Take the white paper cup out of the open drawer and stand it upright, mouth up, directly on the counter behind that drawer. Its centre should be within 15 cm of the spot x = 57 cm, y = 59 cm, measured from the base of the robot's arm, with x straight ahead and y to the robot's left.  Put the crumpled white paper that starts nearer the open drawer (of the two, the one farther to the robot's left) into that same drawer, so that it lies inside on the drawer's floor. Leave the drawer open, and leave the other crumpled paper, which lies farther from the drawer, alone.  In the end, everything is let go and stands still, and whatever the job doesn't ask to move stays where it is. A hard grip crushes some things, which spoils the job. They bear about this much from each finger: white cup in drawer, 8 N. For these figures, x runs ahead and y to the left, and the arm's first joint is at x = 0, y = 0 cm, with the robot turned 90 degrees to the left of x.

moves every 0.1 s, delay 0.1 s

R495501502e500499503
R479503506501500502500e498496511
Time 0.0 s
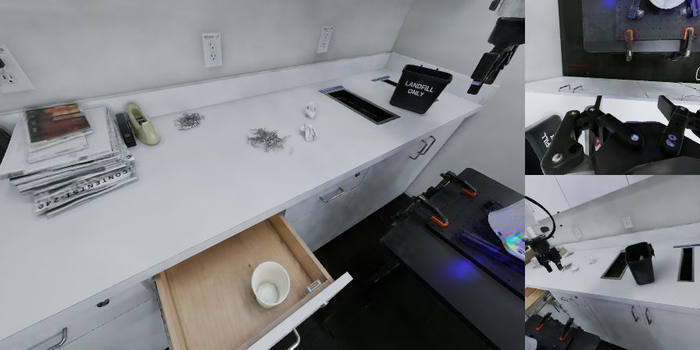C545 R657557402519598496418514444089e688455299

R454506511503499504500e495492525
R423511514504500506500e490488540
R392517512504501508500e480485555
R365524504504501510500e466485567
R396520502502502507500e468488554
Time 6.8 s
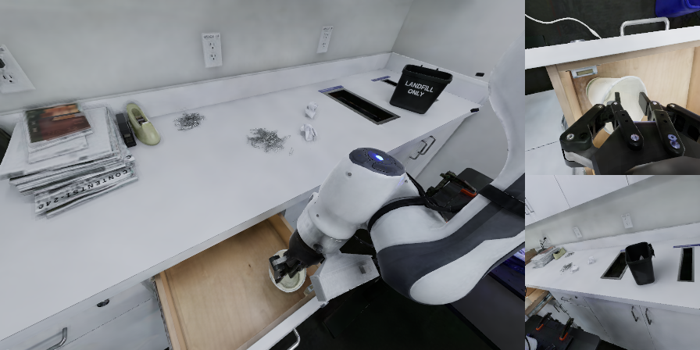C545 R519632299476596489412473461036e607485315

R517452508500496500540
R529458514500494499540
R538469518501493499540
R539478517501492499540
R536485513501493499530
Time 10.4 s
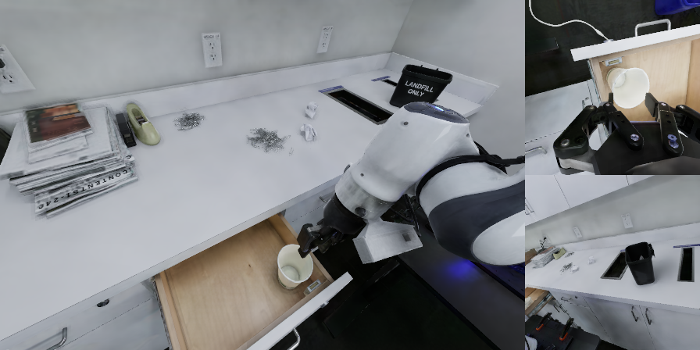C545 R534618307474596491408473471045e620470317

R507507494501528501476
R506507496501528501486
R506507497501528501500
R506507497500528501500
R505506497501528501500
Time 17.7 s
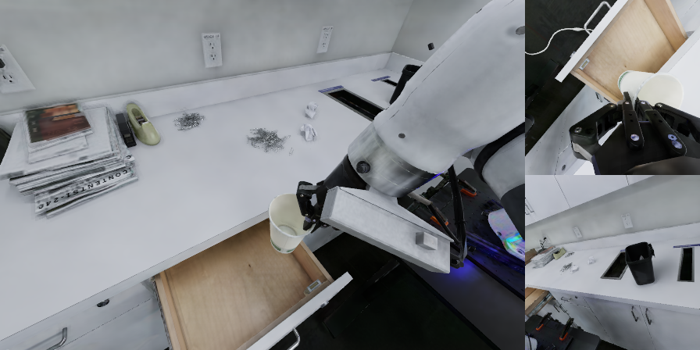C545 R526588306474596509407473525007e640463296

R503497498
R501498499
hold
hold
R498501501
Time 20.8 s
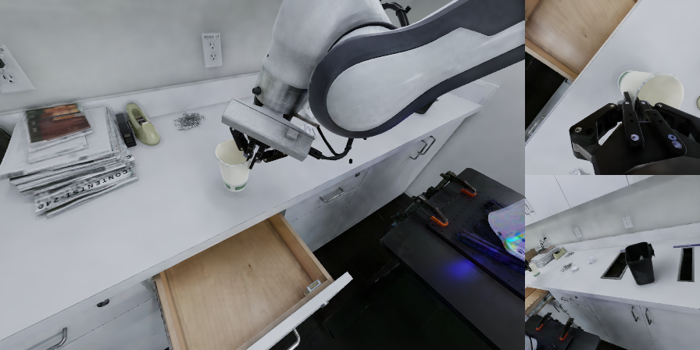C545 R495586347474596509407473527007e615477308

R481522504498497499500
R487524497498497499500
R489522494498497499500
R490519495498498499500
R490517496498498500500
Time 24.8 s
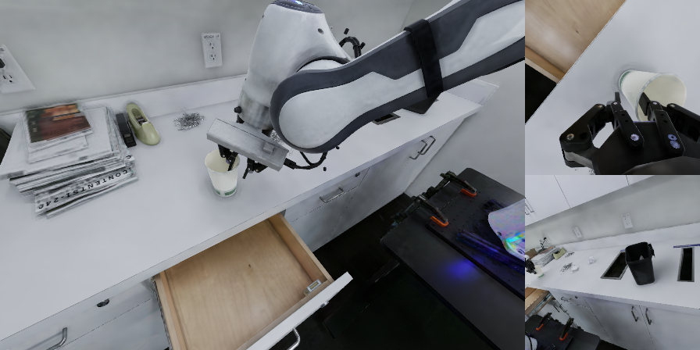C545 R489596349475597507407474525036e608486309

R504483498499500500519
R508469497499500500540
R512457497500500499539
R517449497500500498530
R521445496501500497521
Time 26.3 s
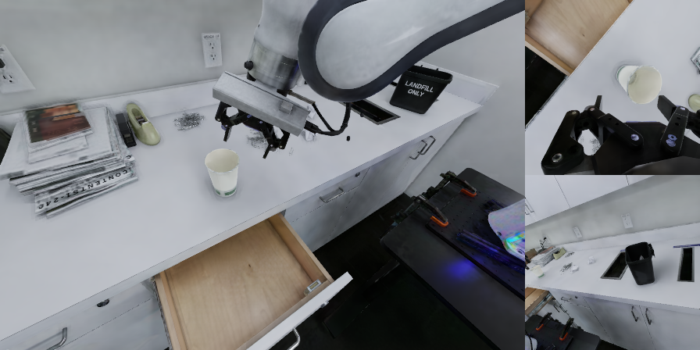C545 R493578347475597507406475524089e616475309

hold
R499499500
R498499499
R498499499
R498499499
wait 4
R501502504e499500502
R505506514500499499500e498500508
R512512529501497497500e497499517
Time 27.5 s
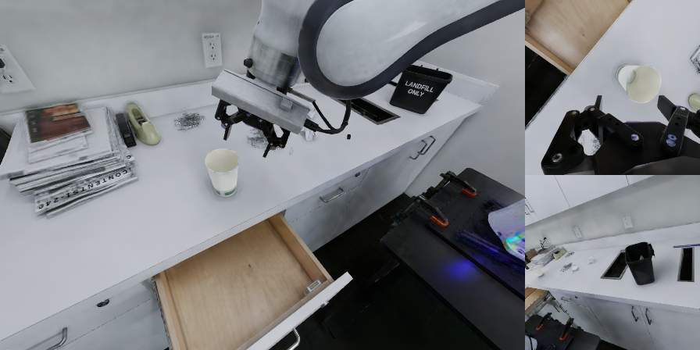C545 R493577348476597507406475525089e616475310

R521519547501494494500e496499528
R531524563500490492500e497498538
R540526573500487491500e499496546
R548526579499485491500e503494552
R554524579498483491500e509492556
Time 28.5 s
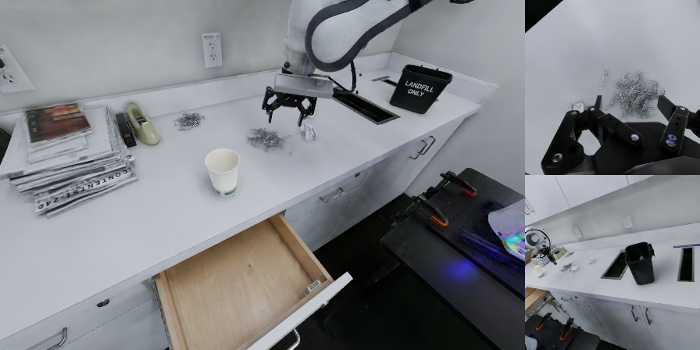C545 R524591400495600505400495499088e618474341

R559504548496481496500e530490538
R554503539496482497500e529491532
R546502530496484498500e526492525
R537502521497487499500e522493518
R526503510498490500500e516494511
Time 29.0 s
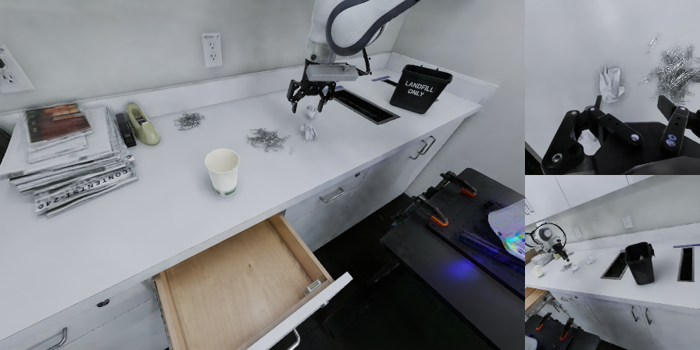C545 R544592421500600502402501481088e627472355

R516504501498492500500e510495505
R509504494498494500500
R505504492498496500500
R505504493499496500500
R505504495499497500500
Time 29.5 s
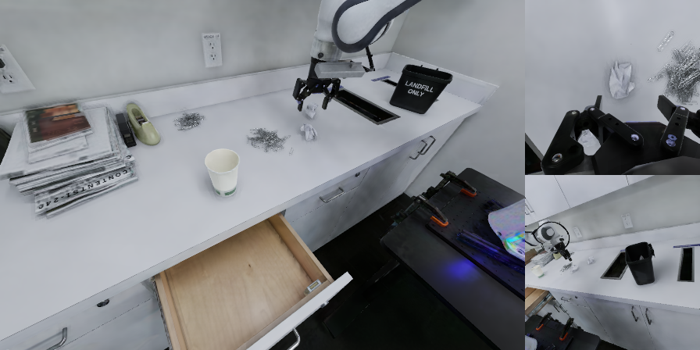C545 R547592424501600501403501476088e630471357

R506504496499497501500
R505504497
R503502498
hold
hold
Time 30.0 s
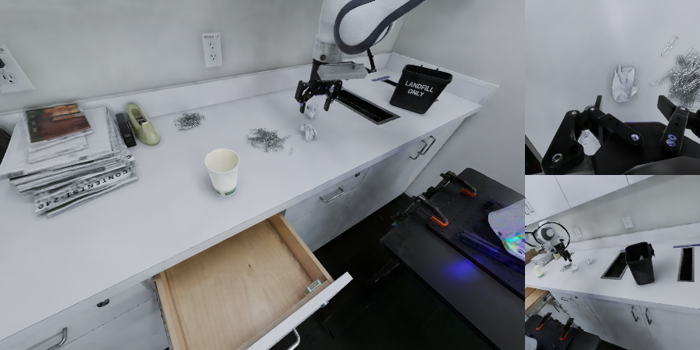C545 R549593423502600500404501473088e631470357

R497500500
R497501500
R498501500
hold
hold
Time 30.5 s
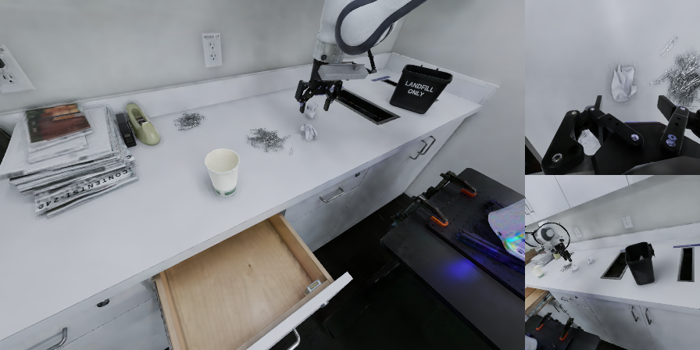C545 R549592423500600500404500473088e631470357

hold
hold
hold
R501513501
R502526502
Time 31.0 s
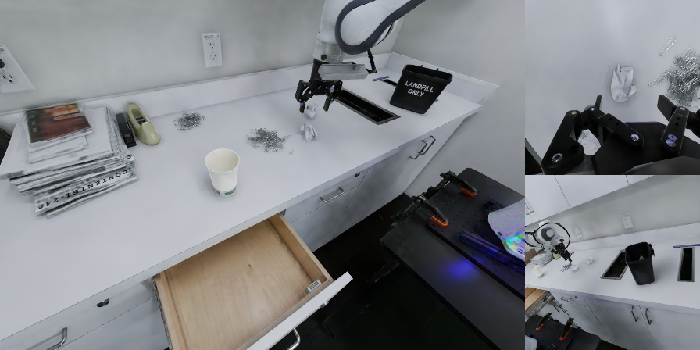C545 R549593422500600500404500473088e631470357

R502537502
R501542503
R499540503
R498534504
R497527504
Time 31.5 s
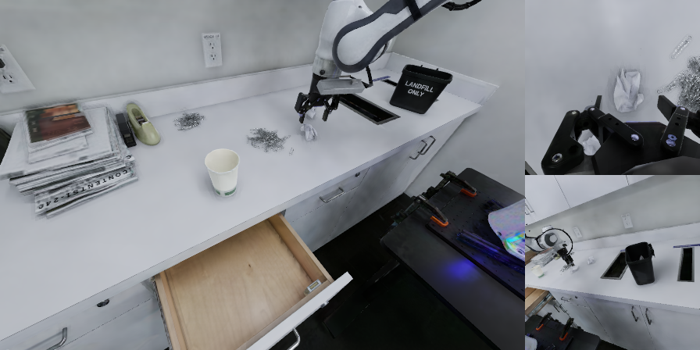C545 R551605422500600500404500473088e629474360

R496521504
R496517503
R496515503
R496515503
R495515503
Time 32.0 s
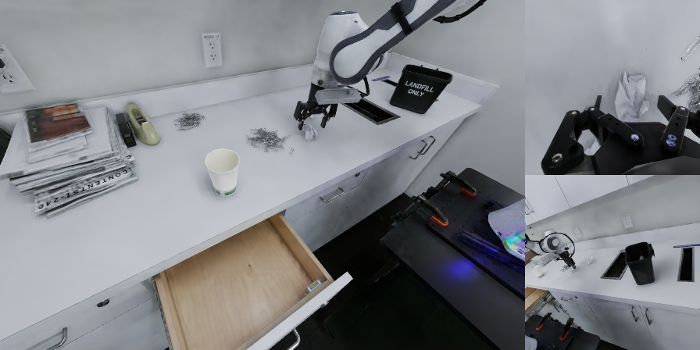C545 R551610422500600500404500473088e627476361

R495515503
R495513504
R495510504
R495507504
R495506504
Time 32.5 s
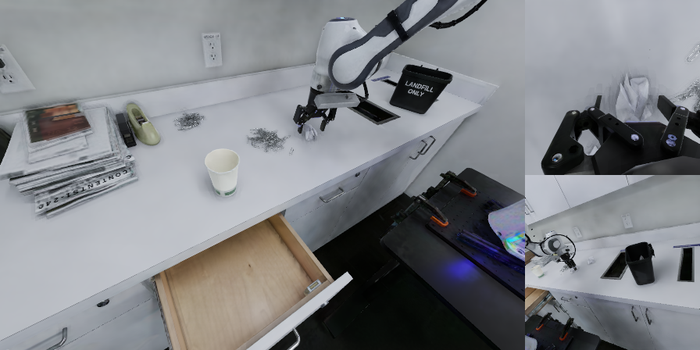C545 R551613422500600500404500473088e626478362

R495505504
R495505504
R496504503
R497503502
hold
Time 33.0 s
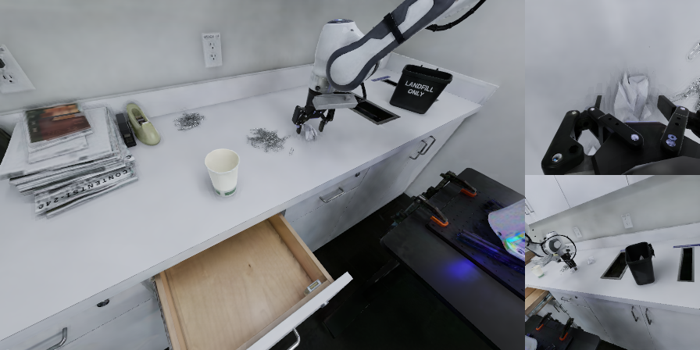C545 R550614423500600500404500473088e625479363

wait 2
R501498499
R502498498
R502498498
R502498498
R502498498
R502498498
R502498498
R502498498500500499460
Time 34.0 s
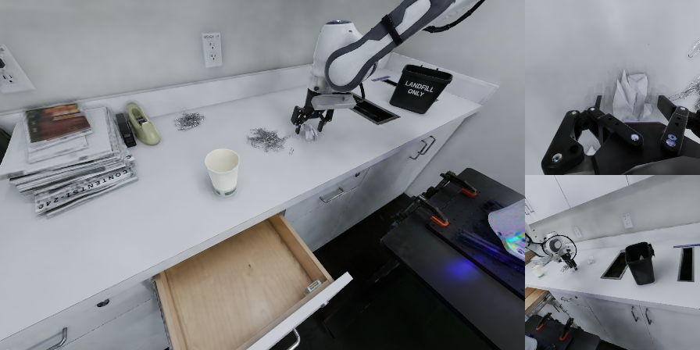C545 R549614424499600500404499473088e624480363

R502498498500500499460
R501498499500500499460
R501498499500500499460
R501498500500500500460
R501499501500500500460
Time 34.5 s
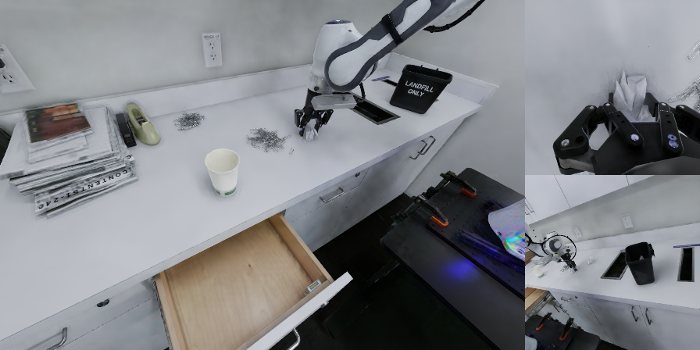C545 R549614423500600500404500473052e624480363

R501500501500500500460
R501501501500500500460
R501501501500500500460
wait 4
R500483499
R500466499
R496448487
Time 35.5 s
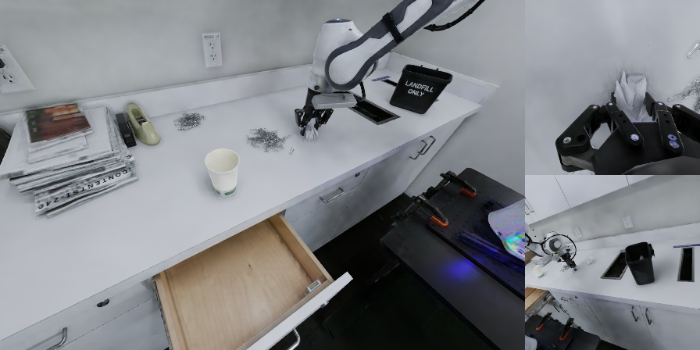C545 R550613423500600500404500473048e625479362

R492435474
R488448460500499500490
R487466450500499500490
R488485446500499500490
R492497458
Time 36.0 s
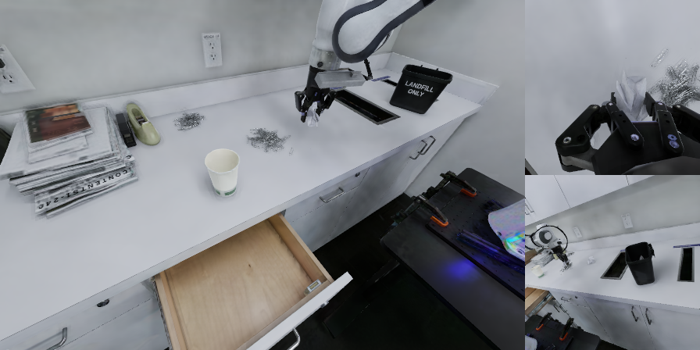C545 R545595414500600499405500469048e630470355

R493502461501500499490
R491502462
R488502459502500500490
R489500467
R488500466503500501490
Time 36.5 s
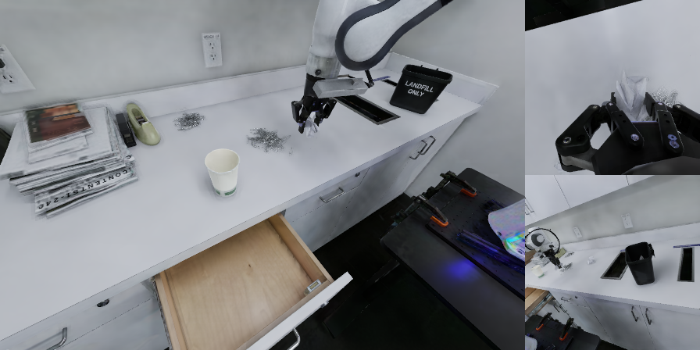C545 R541595398502600497406501466048e629468350

R487500465503500502490
R486500461503500502490
R489500468504500501490
R488500467504500501490
R487500465504500501490
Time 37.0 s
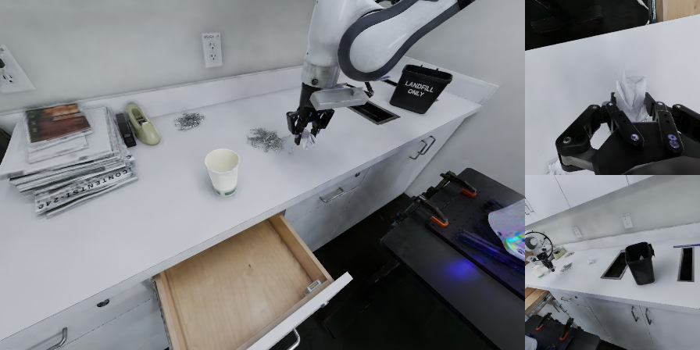C545 R536596382502600497407501463048e628467345

R485500461503500502490
R487500468503500502490
R487500467503500502490
R486500466504500502490
R484500462504500502490
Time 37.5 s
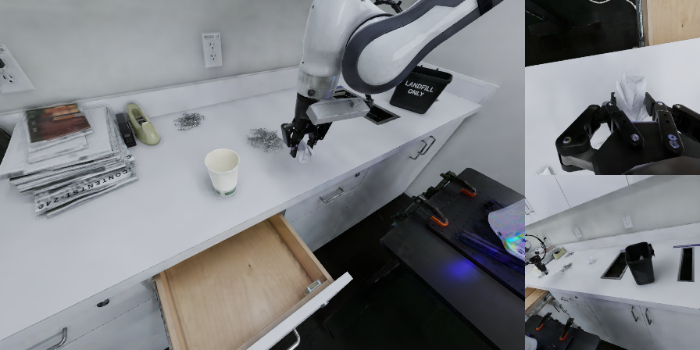C545 R532596369502600497408500461048e627467341

R486500468504500502490
R486501466503500502490
R485502466503500502490
R483502462503500502490
R484503469503500502490
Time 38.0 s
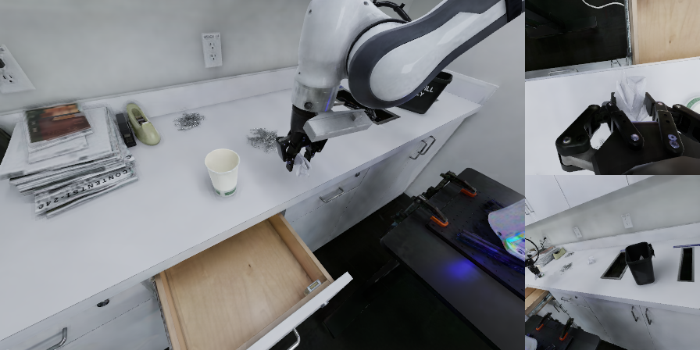C545 R528596355502600497409501458048e625467337

R482503467503500502490
R480504466503500502490
R477505462503500502490
R478505469502500502490
R476506467
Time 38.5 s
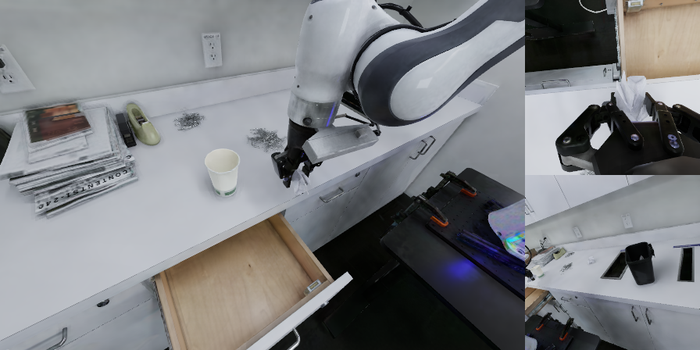C545 R524596339502600498411501455048e624467333

R475507466502500502490
R473507462
R477507468502500501490
R477510466502500501490
R477512465502499500490
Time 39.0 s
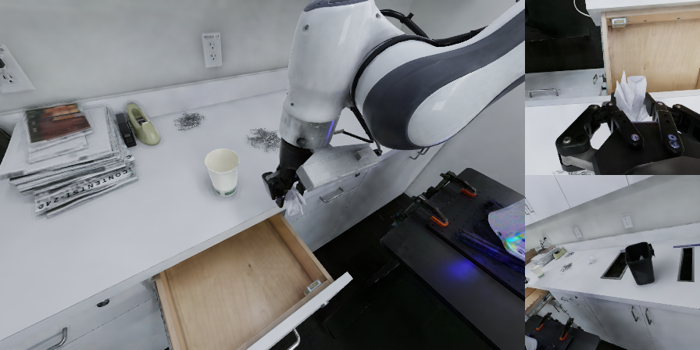C545 R520597327500600498412499452048e621469330

R475514461502499500490
R478513468
R478520469502500500490
R478527471
R478533469502500501490
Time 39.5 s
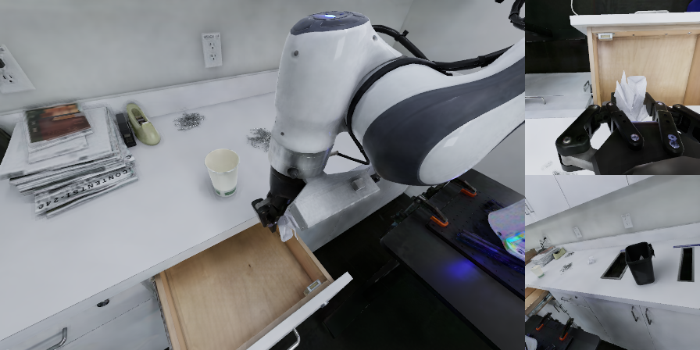C545 R515600314501600498414500449048e616473326

R480529475
R480535479
R480540483502502502490
R479547484502503502490
R481540488502503503490
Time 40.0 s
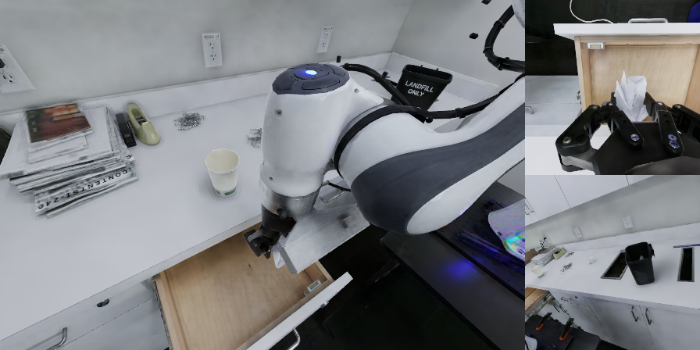C545 R513610305503600499415502447048e610480323

R482544491502503503490
R483546496502502503490
R484551498502502503490
R485543499502502503490
R486546499502503503490
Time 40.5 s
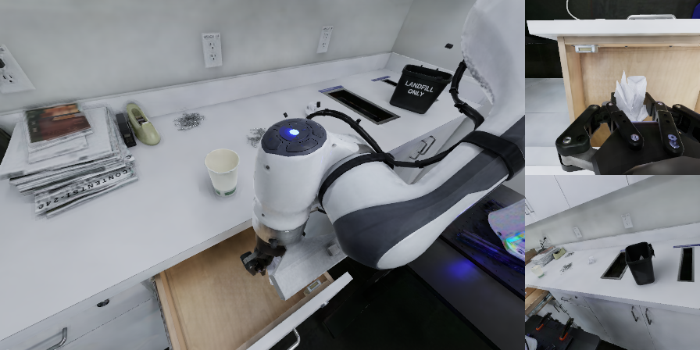C545 R512625302503600499415502447048e604490322

R486546498502503503490
R486546498502503504490
R486544498502502504490
R487539498502502503490
R487533499502502503490
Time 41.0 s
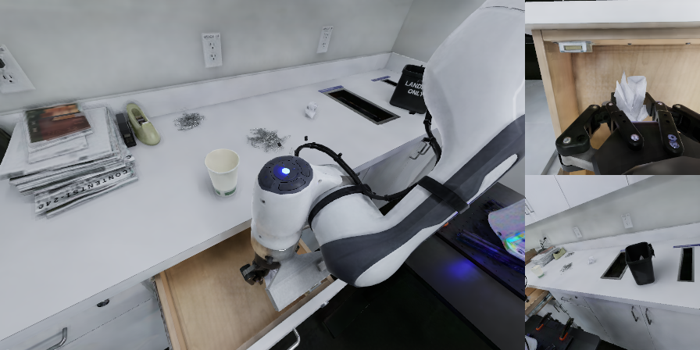C545 R512639302503600499415502448048e599499321

R487527499502502503490
R487523499502502504490
R488520499502502504490
R489518498502502503490
R490517498501502503490
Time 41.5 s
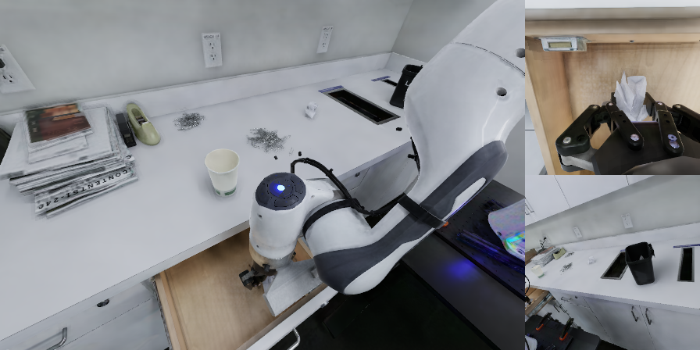C545 R511647302503600499415502447048e597505320

R490517499501502503490
R490517499502502503490
R491515499502502503490
R490512499502502503490
R491509499502502503490
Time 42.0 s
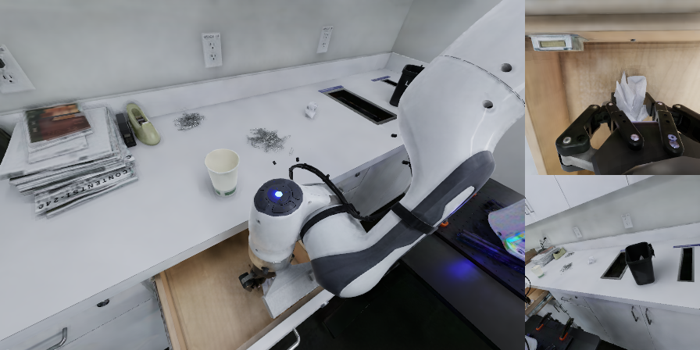C545 R511650302503600499415502447048e596507320

R491508499501502503490
R491507499501502503490
R492508499501502503490
R493507499501502503490
R495506499
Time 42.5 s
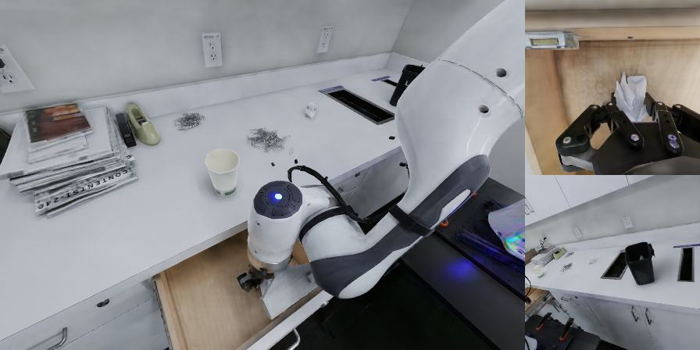C545 R509651302502600499415501448048e595508320

R497503499
hold
hold
R500498500
hold
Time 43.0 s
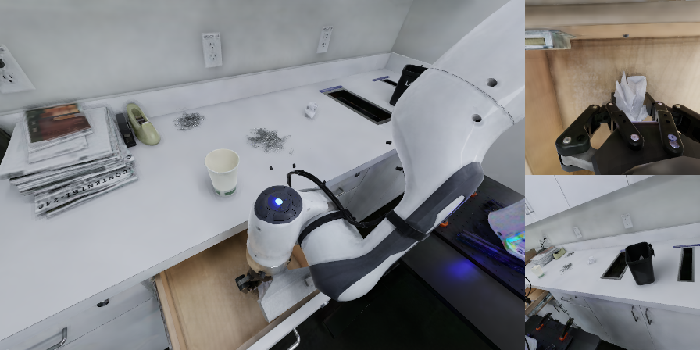C545 R508652302500600500414500449048e595510320

R502499500
R502499500
R502499501
R502499501
R502499501
R502499501
R502499500500500499532
R502499500500500499532
R502499500500500499532
R502499500500500499524
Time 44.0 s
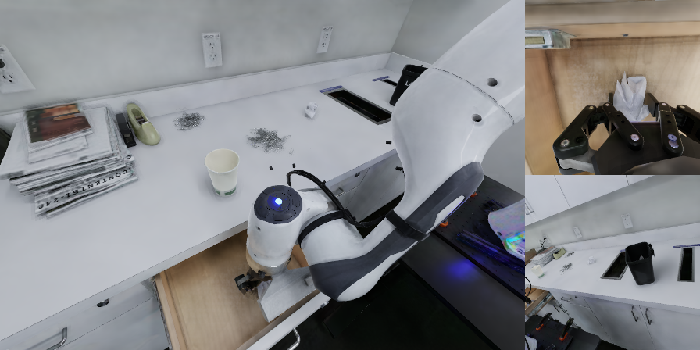C545 R508652302500600500414500449061e595510320

R502499500500500499514
R502499500500500499506
R502499500
R502499500
hold
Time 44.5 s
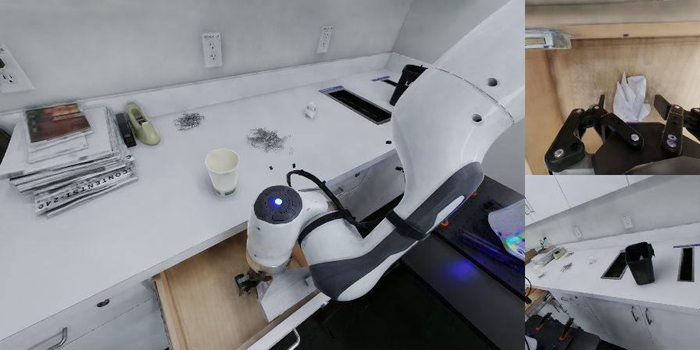C545 R508652302500600500414500449080e595510320

hold
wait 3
R500481499
R500464499
R501442499
R504426499
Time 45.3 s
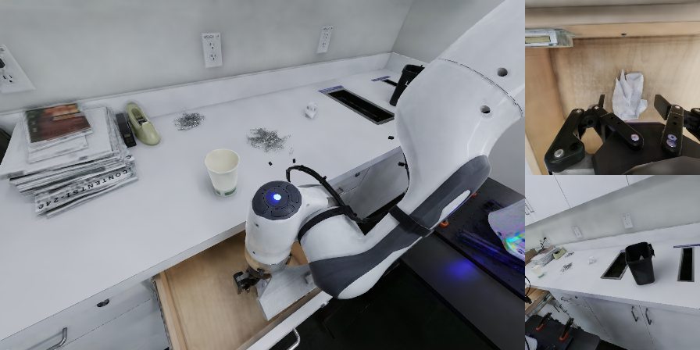C545 R507646302500600501414500449080e597505320

R507418498
R509415498
R511423499
R511432499
R510458499
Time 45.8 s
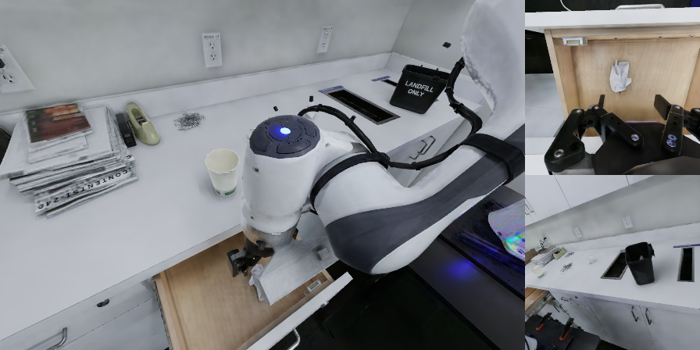C545 R506618302500600503414501449080e604489320

R509480499
R507497498497500500500
R505505498497500500500
R502505498497500500500
R499503498497500501500
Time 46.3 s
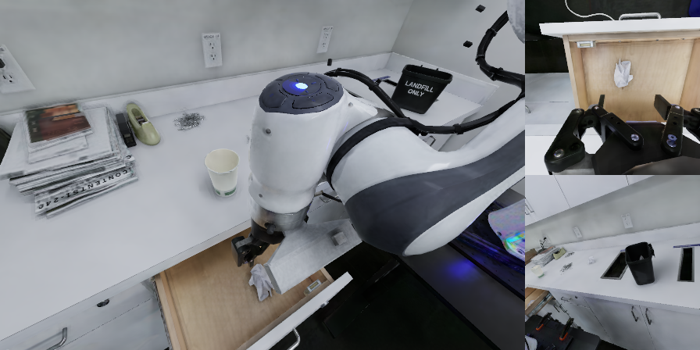C545 R509610302501600503414503450080e608483321

R497501497497500501500
R496501498497499501500
R497501498
R498502499
R498502499
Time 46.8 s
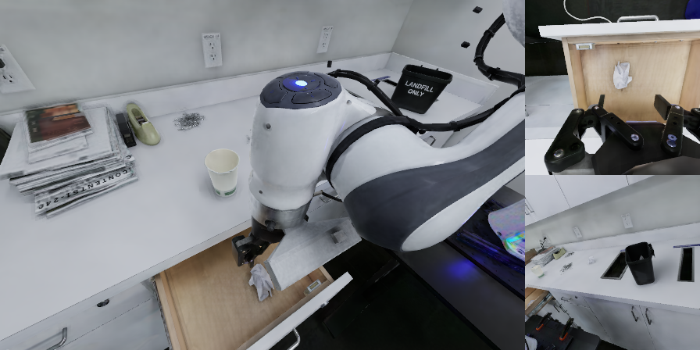C545 R509610302501600500413501450080e608482322

R499502499
R499502499
R499502500
R499502500
hold
hold
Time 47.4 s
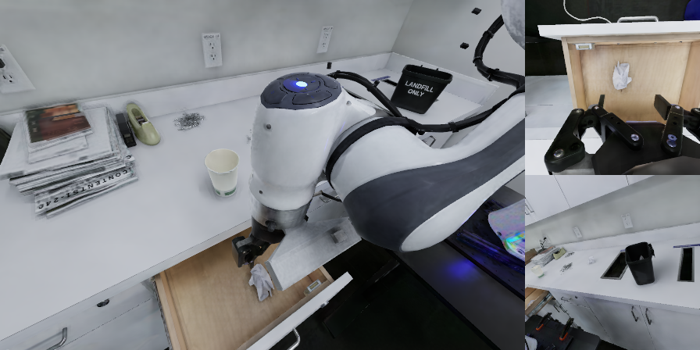C545 R509610302500600500414500449080e608483322

hold
hold
hold
hold
hold
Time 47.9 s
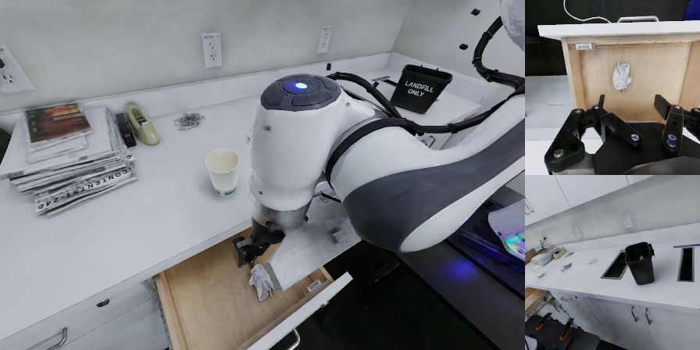C545 R509610302500600500414500449080e608483322

hold
hold
hold
hold
hold
